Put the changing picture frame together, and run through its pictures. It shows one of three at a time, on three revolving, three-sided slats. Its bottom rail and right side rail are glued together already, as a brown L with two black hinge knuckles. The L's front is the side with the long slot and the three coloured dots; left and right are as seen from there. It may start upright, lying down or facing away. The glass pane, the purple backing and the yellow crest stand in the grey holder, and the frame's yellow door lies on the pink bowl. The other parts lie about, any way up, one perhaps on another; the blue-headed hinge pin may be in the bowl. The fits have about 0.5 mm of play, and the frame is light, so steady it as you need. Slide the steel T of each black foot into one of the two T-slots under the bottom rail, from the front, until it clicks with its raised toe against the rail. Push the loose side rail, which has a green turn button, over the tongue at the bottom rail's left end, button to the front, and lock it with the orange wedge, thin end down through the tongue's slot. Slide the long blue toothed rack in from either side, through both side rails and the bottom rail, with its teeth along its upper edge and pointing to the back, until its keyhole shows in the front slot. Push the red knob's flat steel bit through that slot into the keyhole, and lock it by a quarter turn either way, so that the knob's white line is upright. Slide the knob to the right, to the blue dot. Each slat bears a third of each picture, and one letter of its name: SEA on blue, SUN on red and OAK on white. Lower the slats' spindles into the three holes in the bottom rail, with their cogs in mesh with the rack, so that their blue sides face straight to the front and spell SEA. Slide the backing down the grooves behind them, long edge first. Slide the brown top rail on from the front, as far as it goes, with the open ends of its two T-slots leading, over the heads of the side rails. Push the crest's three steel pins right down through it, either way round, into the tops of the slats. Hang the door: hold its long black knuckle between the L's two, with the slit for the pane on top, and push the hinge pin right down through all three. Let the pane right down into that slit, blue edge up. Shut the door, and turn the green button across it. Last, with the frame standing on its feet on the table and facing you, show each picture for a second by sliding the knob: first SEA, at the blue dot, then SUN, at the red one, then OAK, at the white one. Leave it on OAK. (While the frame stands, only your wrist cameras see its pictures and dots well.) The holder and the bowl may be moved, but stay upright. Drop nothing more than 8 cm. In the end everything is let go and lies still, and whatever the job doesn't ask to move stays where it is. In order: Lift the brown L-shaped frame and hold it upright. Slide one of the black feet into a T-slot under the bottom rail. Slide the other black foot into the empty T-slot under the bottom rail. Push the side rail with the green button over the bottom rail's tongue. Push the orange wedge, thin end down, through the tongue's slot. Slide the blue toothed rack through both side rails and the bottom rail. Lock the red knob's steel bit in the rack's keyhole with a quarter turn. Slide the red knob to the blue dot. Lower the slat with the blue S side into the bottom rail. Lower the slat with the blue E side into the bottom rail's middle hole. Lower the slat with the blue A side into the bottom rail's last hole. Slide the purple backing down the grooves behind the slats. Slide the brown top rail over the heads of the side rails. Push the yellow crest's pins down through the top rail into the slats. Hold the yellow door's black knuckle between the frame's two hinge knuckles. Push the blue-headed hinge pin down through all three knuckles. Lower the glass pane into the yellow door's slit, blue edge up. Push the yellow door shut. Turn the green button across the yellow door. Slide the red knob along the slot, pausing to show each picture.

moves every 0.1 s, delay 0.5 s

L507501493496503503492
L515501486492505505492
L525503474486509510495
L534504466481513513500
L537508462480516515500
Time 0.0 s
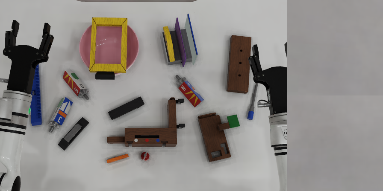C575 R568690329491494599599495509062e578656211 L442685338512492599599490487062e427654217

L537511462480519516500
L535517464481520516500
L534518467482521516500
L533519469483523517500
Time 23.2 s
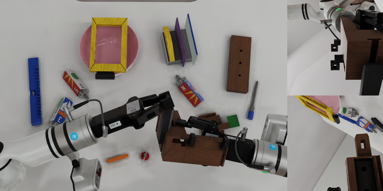C575 R516686279403506522485558420052e602637232 L514667293593483533493579560022e424653221

L499505492
L499504493
L500504493e496498501
L500505493e496498501
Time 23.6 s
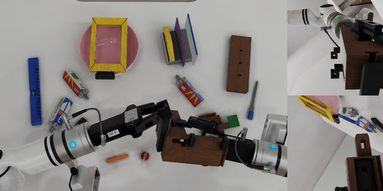C575 R516686279403506522485558420052e602637232 L513669289593483533493579561022e424653219

L500505495
L500504496
L499504495
L500503496
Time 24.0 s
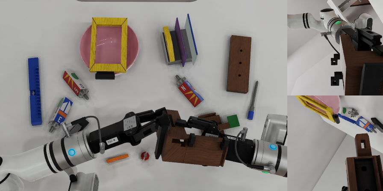C575 R516686279403506522485558420052e602637232 L512671286593483533493579561022e424653217

L500501498
hold
hold
hold
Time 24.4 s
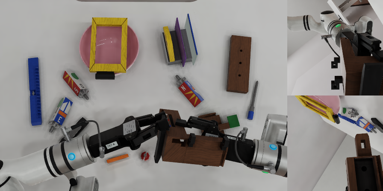C575 R516686279403506522485558420052e602637232 L512673284593483533493579561022e423653217

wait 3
L501501499500500499514
L501501499500500499508
L501500499500500500506
L500498502
hold
hold
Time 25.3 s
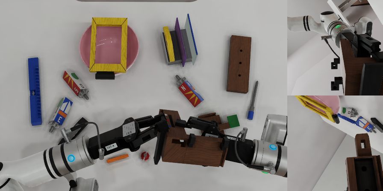C575 R516686279403506522486558420052e602637232 L512673284593483533493579560022e423653216

hold
hold
hold
hold
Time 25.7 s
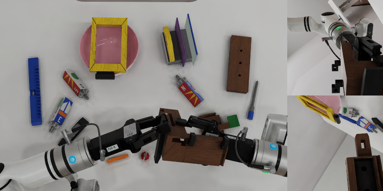C575 R516686280403505522485558420052e602637232 L512674283593483533493580560030e424653216

L491501496
L481503493
L470505495496498497508
L465504499493497493508
R503501503505498497490 L463500507487494487506
R507502506509495493490 L464496514482491482500
R514504513516491487490 L468500513478491480500
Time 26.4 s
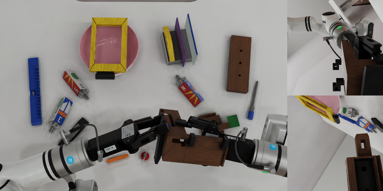C575 R516686279403506522485558420052e602637232 L510673282593482532494579561030e423653216

R518505517521488483490 L469506510476492481500
R518506519523487481490 L472516504474494484500
R517507518523486481490 L475522499473496485500
R510509513521484480490 L478527496471497486500
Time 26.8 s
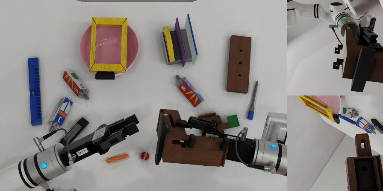C575 R516686280402508520489562422052e602636233 L496673284587475541502587549037e422653216

R504511511520484479490 L480528495471498487500
R492512505518482478490 L479528494472498488500
R485514500515481477490 L479528494472498488500e496497475
R476514495513479477490 L479528493471498488500e495496476
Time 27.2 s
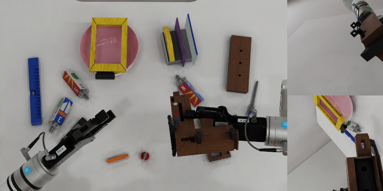C575 R523689286404527508518581444052e603627242 L484676287575471559524596517037e424654212

R473516494512479476490e473472529 L477527495472498488500
R471516493512478476490e462474530 L476529493472498489500
R468515494513478477490 L477532492472497489500
R469515493512479478490 L475536489471495491500
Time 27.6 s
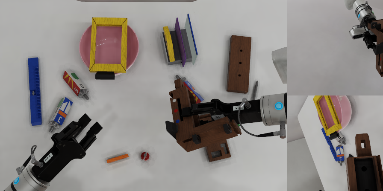C575 R523694289416554497553581475052e601615252 L476688286569484571543587477037e422653203

R472516492511479478490 L473540488470495492500
R480512495509484484490 L470544486471493494500e490492491
R486508498507489489490e465500504 L469546485471492495500e492494494
R496505501503495494490 L470545484472492496500
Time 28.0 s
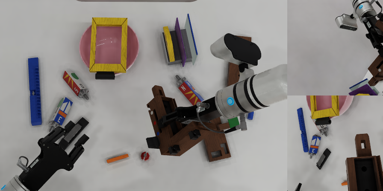C575 R513701287443581487581558506052e589603264 L467699283566503575558561447037e418651196

R495500501 L470543486474493497500
R499500503 L480532489482495498500
L486522492488497500500
Re506508499 L494511495494499500500
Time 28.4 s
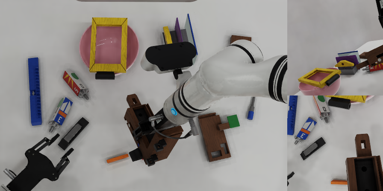C575 R504706284469594488589533532052e566595271 L456716279561528574570526433037e413647193

Re506508499 L497504498
hold
hold
hold
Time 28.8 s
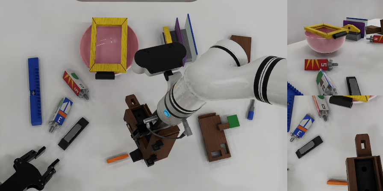C575 R503707284473596488589529536052e563596271 L446731274556547568577501436037e409645194

hold
hold
hold
hold
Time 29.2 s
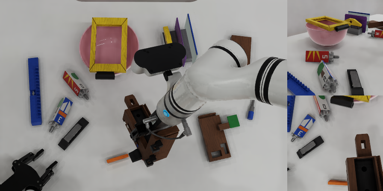C575 R502707284473595488589530535052e564597271 L444733273555550567577500436037e409645195

hold
L507501508
L512502515
L512500514
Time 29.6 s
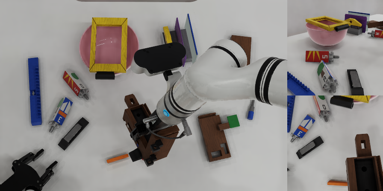C575 R503707284473595488589530536052e564598271 L444733273555550567577500436037e409645195

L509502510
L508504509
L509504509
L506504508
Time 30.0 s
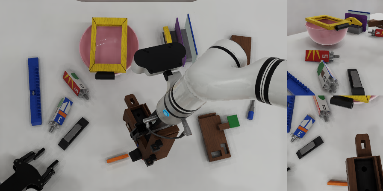C575 R503707284473595488589530536052e564598271 L446733275555550567577500436037e409645195

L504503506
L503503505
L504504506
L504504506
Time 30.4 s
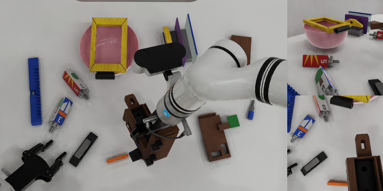C575 R503707284473595488589530536052e564598271 L450734279556550567577500436037e411647198

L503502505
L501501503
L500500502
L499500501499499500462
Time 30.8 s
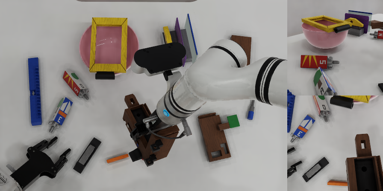C575 R503707284473595488589530536052e564598271 L452735281556550566577500436037e412648200

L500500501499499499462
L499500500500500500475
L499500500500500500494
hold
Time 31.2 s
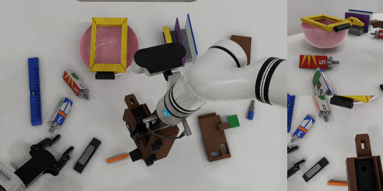C575 R503707284473595488589530536052e564598271 L453736283556550566577500436037e413649202

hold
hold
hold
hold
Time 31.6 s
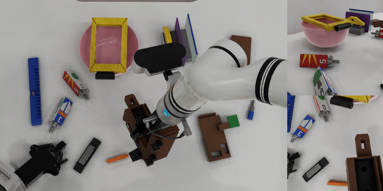C575 R503707284473595488589530536052e564598271 L453737283556550566577499436000e413649202

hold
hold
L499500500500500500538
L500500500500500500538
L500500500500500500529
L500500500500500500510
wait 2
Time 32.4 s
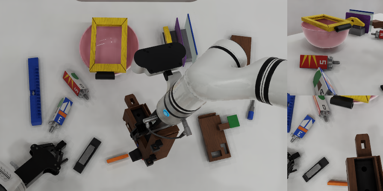C575 R503707284473595488589530536052e564598271 L453736283556550566577499436004e413649202

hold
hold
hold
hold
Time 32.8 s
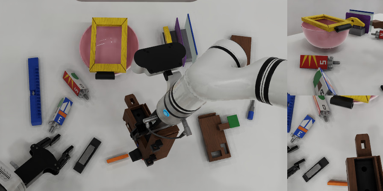C575 R503707284473595488589530536052e564598271 L453736283556550566577499436037e413649202

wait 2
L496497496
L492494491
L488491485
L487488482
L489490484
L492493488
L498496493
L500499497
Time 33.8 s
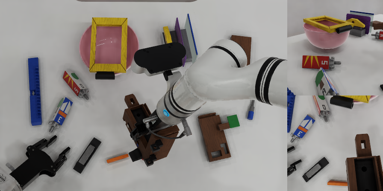C575 R503707284473595488589530536052e564598271 L451734281556550567577499436037e411647200

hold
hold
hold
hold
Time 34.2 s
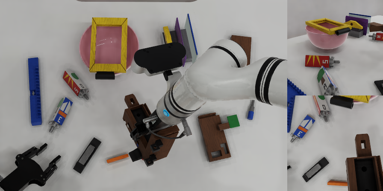C575 R503707284473595488589530536052e564598271 L446731276555550567577499436037e408644194

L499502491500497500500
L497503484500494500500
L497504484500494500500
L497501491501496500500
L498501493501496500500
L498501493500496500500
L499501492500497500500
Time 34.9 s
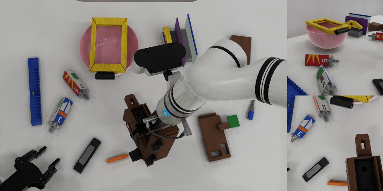C575 R503707284473595488589530536052e564598271 L446731273554550568578499438037e408644192

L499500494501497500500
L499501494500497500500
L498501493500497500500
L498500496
